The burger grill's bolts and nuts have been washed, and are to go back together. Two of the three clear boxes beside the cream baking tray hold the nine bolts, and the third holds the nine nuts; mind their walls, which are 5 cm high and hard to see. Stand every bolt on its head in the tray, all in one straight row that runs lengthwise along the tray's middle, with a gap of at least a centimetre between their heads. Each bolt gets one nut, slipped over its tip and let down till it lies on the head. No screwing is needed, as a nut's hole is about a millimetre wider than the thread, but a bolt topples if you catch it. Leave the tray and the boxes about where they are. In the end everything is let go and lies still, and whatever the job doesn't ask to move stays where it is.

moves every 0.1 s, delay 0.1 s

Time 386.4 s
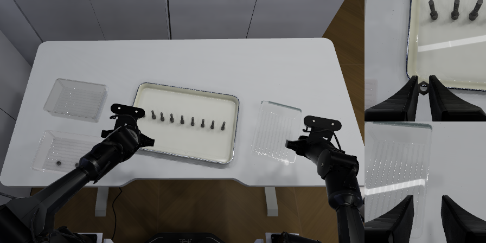C564 R589689323512582556598497482029 L456689333487588545596523483012

L574503519501552515490
L576506520502552515490
L575508519503550515490
L572509517504548515490
L564508510504543513490
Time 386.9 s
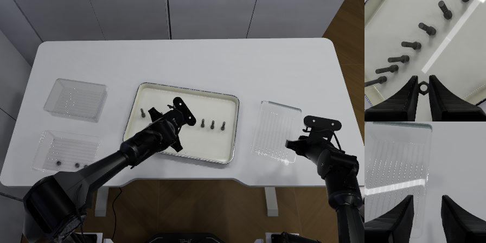C564 R589689323512582556598497482029 L485692342499587548552542426012

L557506504503538512490
L541503503502527508490
L528500505502518504490
L510498507500507501490
L499497509499500499490
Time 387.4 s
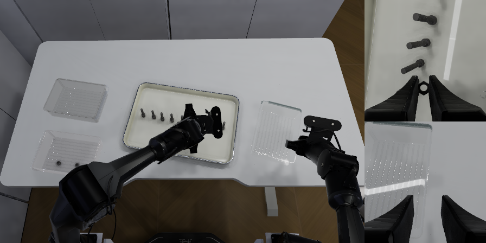C564 R589689323512582556598497482029 L503696345506587549510548413012

L497496507
L498496505
L501496503
L502497502
L502497502
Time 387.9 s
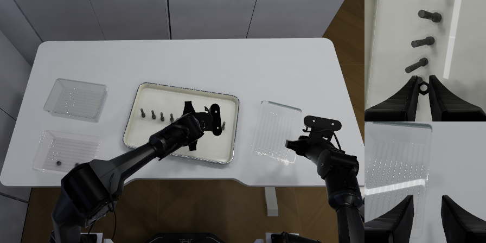C564 R589689323512582556598497482029 L502696347505587548511548413012

L502496502
L503497502
L503497501
L502496502
L502496502
L502496501
L503496501
L502496501
L502496501
L503496501
L503496502
L503496501
L502496501
L502496501
L502496501
L503496501
L502496501
L502496502
L502496502
L502496502
L503497504
L504499507501499498490
L507502514
L508506519500497498490
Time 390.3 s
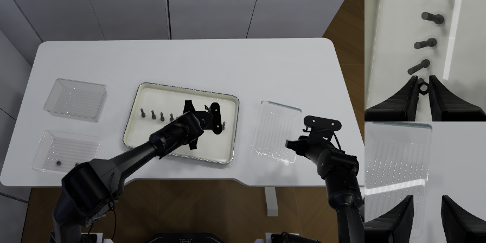C564 R589689323512582556598497482029 L503696348506587548512548413012

L507506517500497498490
L505505513
L503502507
L502500503
hold
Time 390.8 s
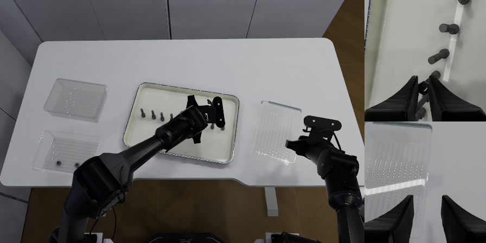C564 R589689323512582556598497482029 L505698354506587549515548413012

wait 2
L499500501500499500490
L498501502499498500490
L496501503
L495501504499497500490
L496501503
L498501502
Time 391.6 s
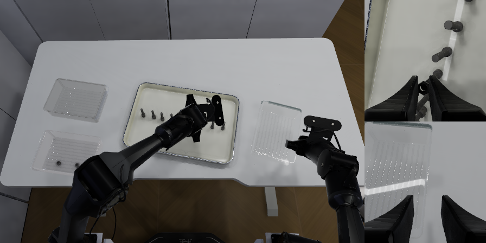C564 R589689323512582556598497482029 L504698355504588548516547413012

hold
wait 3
L499499501499490494490
L499499502498482490490
L499499503497468482490
L499499503496457477490
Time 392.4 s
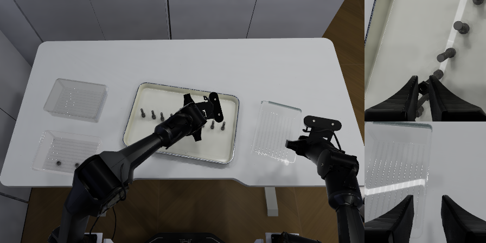C564 R589689323512582556598497482029 L503699355504588547531544416012

L498500503496451474490
L497500502495448473490
L498501501495448473490
L498501500495448473490
L499501500497457477490
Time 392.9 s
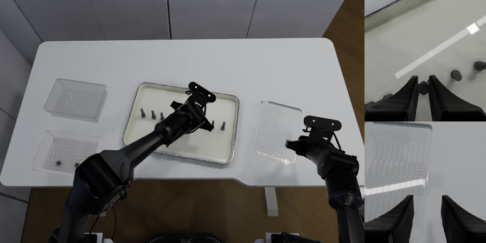C564 R589689323512582556598497482029 L501700354503589545589519458012

L499500500497465482490
L499501500498480489490
L500503500499490495490
L500505500499497499490
L500508500
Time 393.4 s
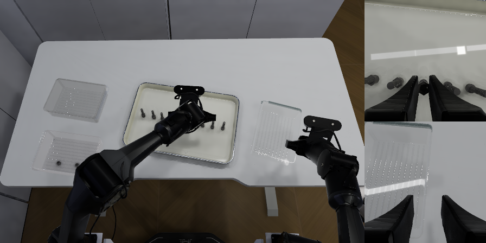C564 R589689323512582556598497482029 L501701353503590543600500494012

L501509500499500501490
L501509500499499501490
L501509501
L501509500499500501490
L501508501499500501490
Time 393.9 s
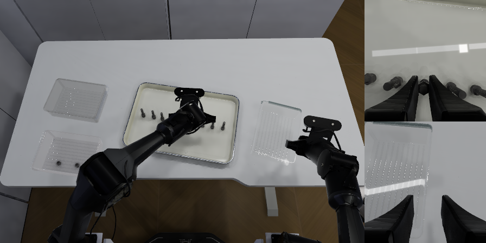C564 R589689323512582556598497482029 L501704353501591541600501495012

L502507501499500501490
L501508500498500501490
L500508500
L500507500
L500506500499500501490
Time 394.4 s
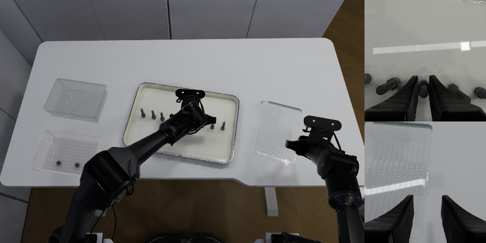C564 R589689323512582556598497482029 L501708353500592539600502496012

L500506500
L500504500
hold
L500501500500500501514
L500501500500500501508
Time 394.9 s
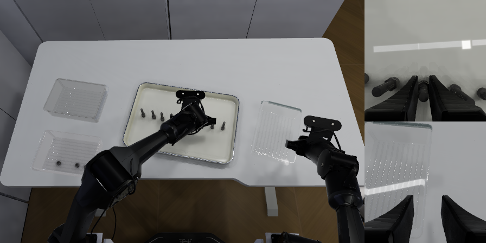C564 R589689323512582556598497482029 L501709353499592538600503496013

hold
hold
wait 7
L499492499501501499500
L498485498502501498500
L498470498504501496500
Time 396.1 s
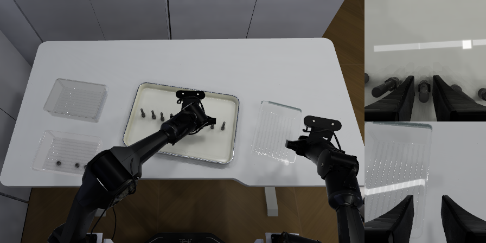C564 R589689323512582556598497482029 L501709353498593538600503497019

L499458499506501494500
L494458496505499494500
L487464493504497495500
L470479486499491496500
L455490481496485496500
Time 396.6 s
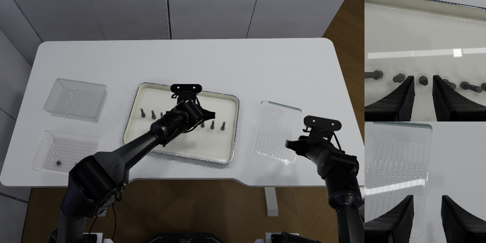C564 R589689323512582556598497482029 L499695351505590544600496498019

L437495474494478496500
L427496468493473494500
L422496465493469492500
L422496463494466491500
L422496462496464490500
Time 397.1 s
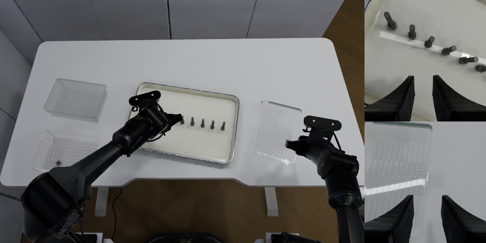C564 R589689323512582556598497482029 L472691340495593537595492532019

L421496462498462490500
L421497462500459490500
L421498462501457489500
L423507461500455490500
L425515461498453491500
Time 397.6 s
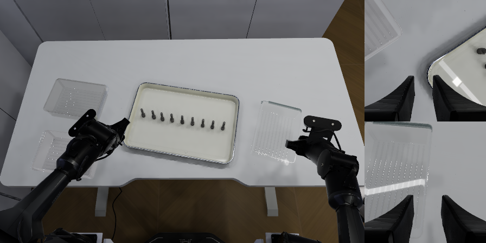C564 R589689323512582556598497482029 L439689325488594533561481577019

L436532463490456495500
L446544465484461497500
L465539474484473498500
L479530482487482498500
L492514494493490498500
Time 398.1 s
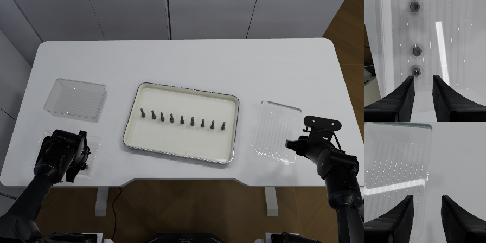C564 R589689323512582556598497482029 L417700314479597511512492599019

L498504501497494498500
L501500502499496498500
L501500501500497498500
L501501499
L501502498
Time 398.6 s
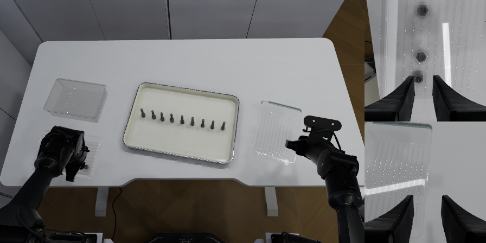C564 R589689323512582556598497482029 L415701314479598507505494600019

L501502498
L501502498
L501502498
L501502498
L501502498
L500501498
L500501499
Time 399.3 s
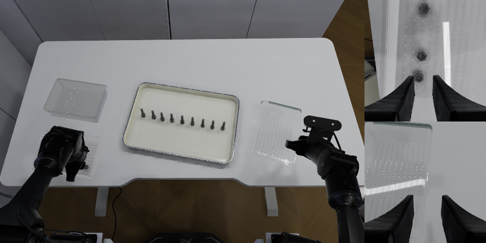C564 R589689323512582556598497482029 L416701314480598506504495600019

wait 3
L500503499498500500500
L500506499496500500500
L500513498493500500500
L501518498491499499500
L501522498489499499500
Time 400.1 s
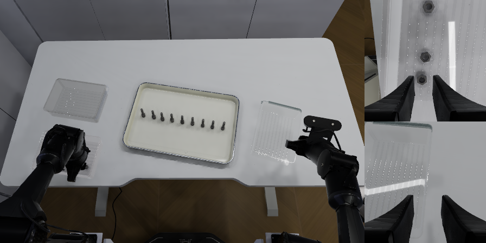C564 R589689323512582556598497482029 L416704313480598500503500600019

L501522498488498499500
L501517498491499500500
L501512499494500500500
L501505499497500500500
L501502500
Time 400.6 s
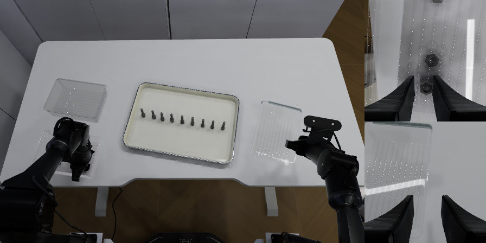C564 R589689323512582556598497482029 L416712313481597487501514599019

hold
hold
hold
L501500500500500500480
L501500500500500500480
L500500500500500500488
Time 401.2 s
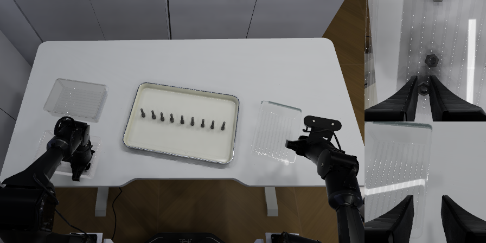C564 R589689323512582556598497482029 L416712313481597486501514599012

L500500500500500500488
L501500500500500500488
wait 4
L500493498503500500490
L500487497505500500490
L501472499513502499490
L501461501520503499490
L511457510521514500490
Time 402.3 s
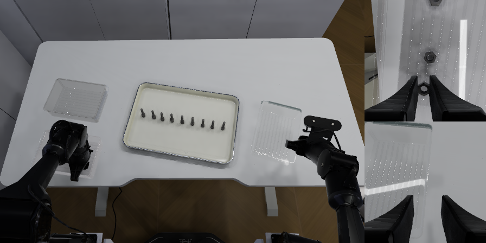C564 R589689323512582556598497482029 L416706313481598496501505600012

L520457520519525502490
L537472531511541504490
L549483539504552507490
L559494547501561510490
L564500551499565512490
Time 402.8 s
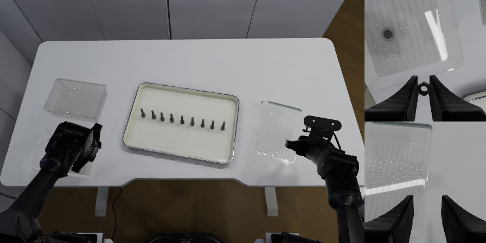C564 R589689323512582556598497482029 L428695321485597518543490590012

L566512553497565514490
L566521555496564516490
L560531550497556514490
L555535545497549512490
L544529530498535507490
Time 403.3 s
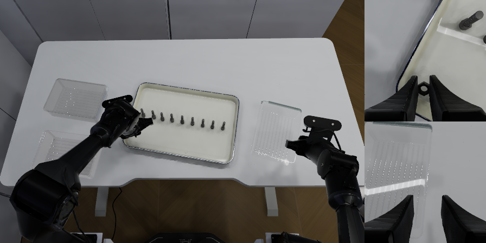C564 R589689323512582556598497482029 L453704342486597521596508526012

L536520519499525503490
L519511508499513502490
L508506503498506501490
L498502503499501501490
L493499505499499500490
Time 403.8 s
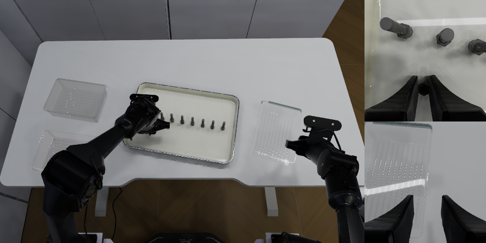C564 R589689323512582556598497482029 L462712348486597520599514501012

L494498504
L495498503
L498498502501500500514
L499498502501501500510
L499498502501501500506
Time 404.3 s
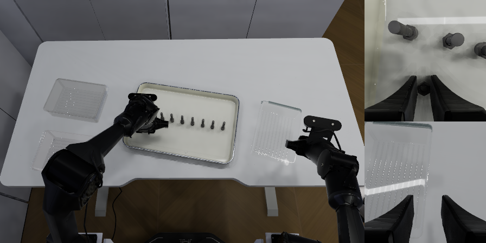C564 R589689323512582556598497482029 L461712348486597519599514502018

L500498502
L500498502
L499498502
L500498502
L499498502
L499498502
L500498502
L500498502
L499498502
L500498502
L500498502
L499498502
L500498502
L500498502
L499498502
L499498502
L500498502
L500498502
L500498502
L499498502
L500498502
L500498502
L500498502
L500498502
L500498502
L500499502
L500499502
hold
L501494501505502500500
L502489500509504500500
L504484498517506497500
L507482498523507495500
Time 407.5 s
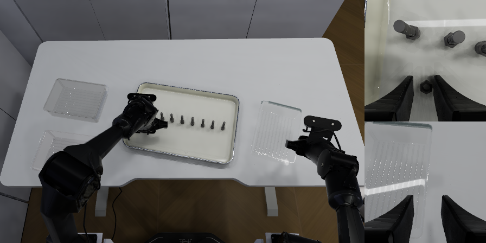C564 R589689323512582556598497482029 L461710348486596523599514501022

L507484499524506491507
L507488501523506489507
L502492502517505491500
L499494503513504493500
L499495503507502495500
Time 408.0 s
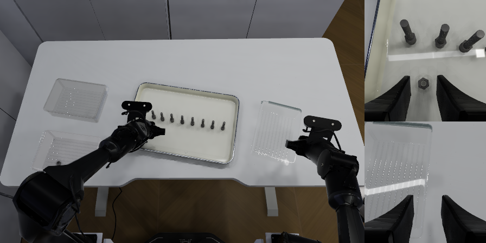C564 R589689323512582556598497482029 L461707346498587549600504496028

L499496502504500497500
L499499502500497497500
L500503502498494497500
L500502502498495498500
L500502501498496498500
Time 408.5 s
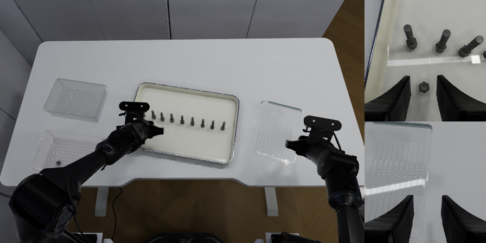C564 R589689323512582556598497482029 L461706347500586552600501497028

hold
hold
hold
hold
L499503500
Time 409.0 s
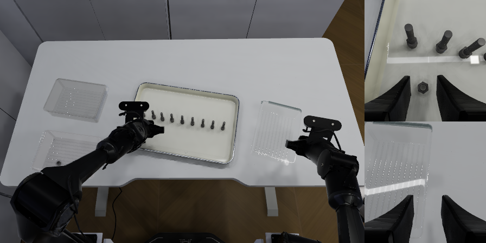C564 R589689323512582556598497482029 L461707347500586550600500500028

L499505500499499500500
L500510499497498501500
L500515499495497501500
L500513499496497500500
L501510499497498500500
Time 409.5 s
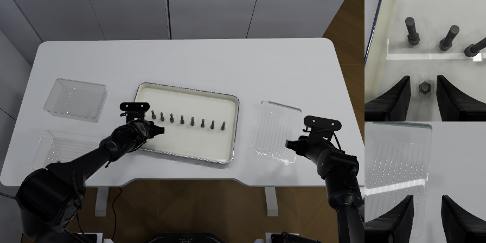C564 R589689323512582556598497482029 L461710347498588547600501502028

L501505499
L501502500
hold
hold
hold
L501500499500499499472
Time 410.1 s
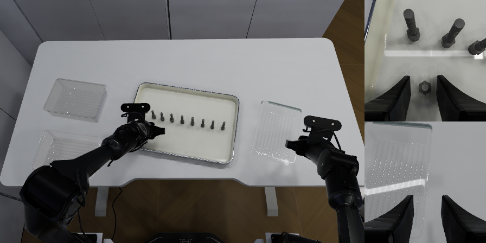C564 R589689323512582556598497482029 L461712347497589546600501503028

L501500499500499499472
L500500499500500500486
L500500500500500500488
L500500500500500500488
L500500499500500500488
L509490498502506501490
L518480497504512502490
L532477495504525508490
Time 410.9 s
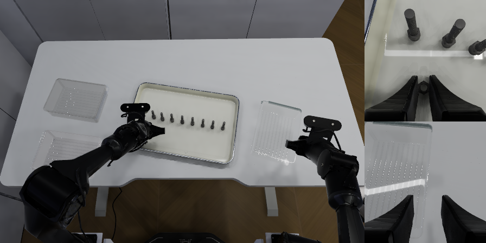C564 R589689323512582556598497482029 L461711347498589546600502502012

L545476494504536514490
L560475493506548521490
L569474492507556526490
L575476491508560529490
L575478490509560530490
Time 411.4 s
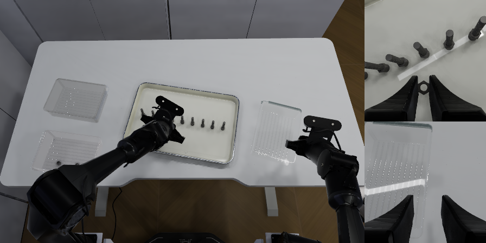C564 R589689323512582556598497482029 L483701347506586551582525448012

L566484490508553527490
L558490491507546524490
L542496491505533518490
L531499491504524513490
L517500493502513507490
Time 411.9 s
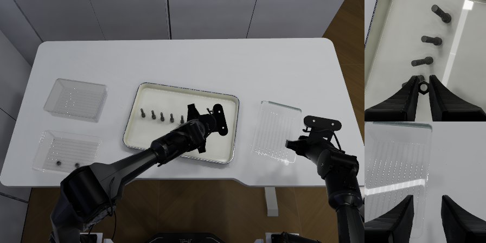C564 R589689323512582556598497482029 L509695345514584553522549416012

L508499496501506503490
L499499502500500501490
L494499507499497500490
L495499506
L496499503
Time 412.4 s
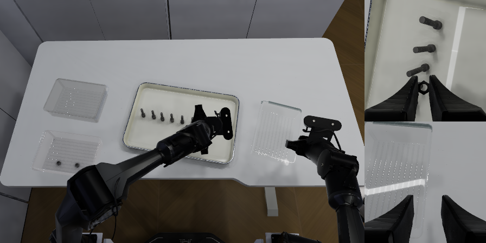C564 R589689323512582556598497482029 L511695345513584552515550415012

L498499501
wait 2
L501500503
L502502506
L505505512500498500490
L507508517
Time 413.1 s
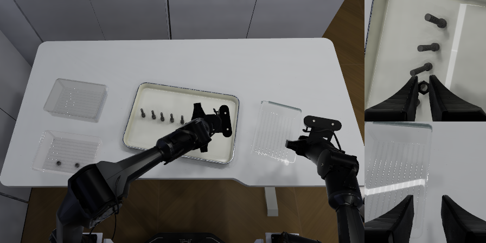C564 R589689323512582556598497482029 L511696347513584552516550415012

L506507515500497500490
L504506512
L502503506
L501500503
hold
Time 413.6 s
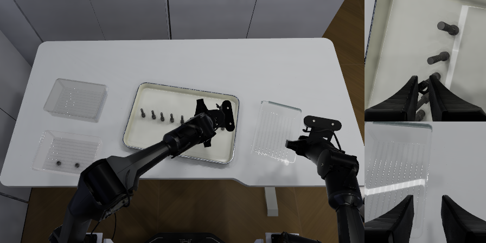C564 R589689323512582556598497482029 L513698351511585552518550415012

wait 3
L499500502499499499490
L498501503
L497501504499498499490
L496501504499498500490
L497500503
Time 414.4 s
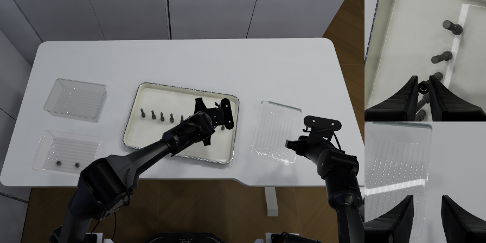C564 R589689323512582556598497482029 L513698352511585552520549415012

L498500502
hold
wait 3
L500500500498490494490
L500500501497480488490
L499500502494463478490
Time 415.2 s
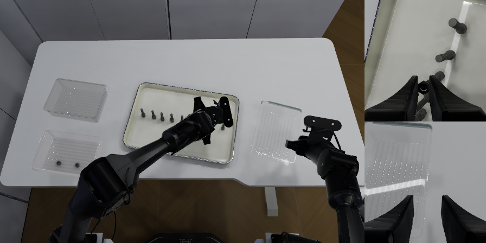C564 R589689323512582556598497482029 L512699353510585551527547416012

L498500503492450471490
L497500503491443466490
L497501502490440465490
L499501500491449470490
L499501499493459476490
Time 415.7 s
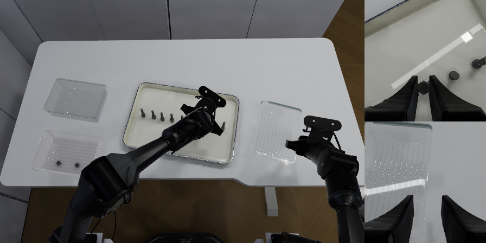C564 R589689323512582556598497482029 L510700353509587549588517455012

L500501499496476486490
L500502500498488494490
L500505500499495498490
L500507500499498500490
L500508500
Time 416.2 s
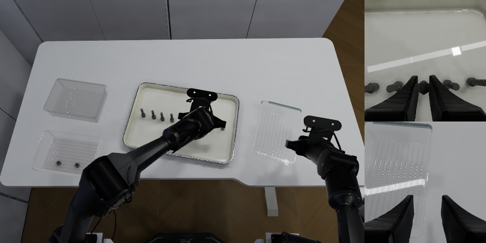C564 R589689323512582556598497482029 L510701352508588547598501481012

L501509500498499501490
L501509501
L501509501
L500509500498499501490
L500508500
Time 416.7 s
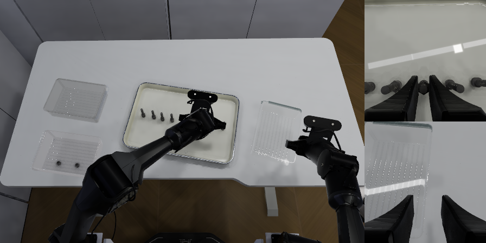C564 R589689323512582556598497482029 L510705352507589545598502482012

L500508500
L500508500499499501490
L500507500
L500507501499499501490
L500506500
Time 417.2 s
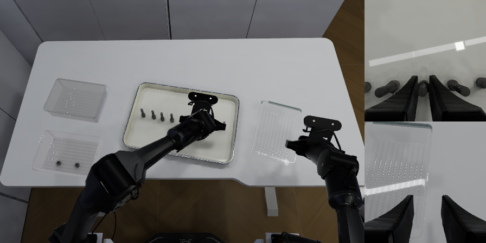C564 R589689323512582556598497482029 L510708352505590543598503482012

L500504500
hold
L500501500499499500514
L500500500499499500507
hold
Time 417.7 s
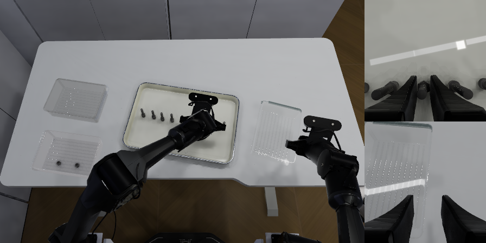C564 R589689323512582556598497482029 L510709352504590543598504482017

hold
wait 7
L499493499501500499500
L498486498502500498500
L498471498504500496500
L499458498506500494500
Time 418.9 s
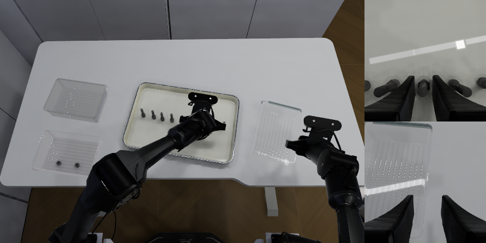C564 R589689323512582556598497482029 L509708351505590543599503483019

L491458496505501495500
L482465493503502497500
L463480487499503502509
L450492482495504506509
L436498477493504508505
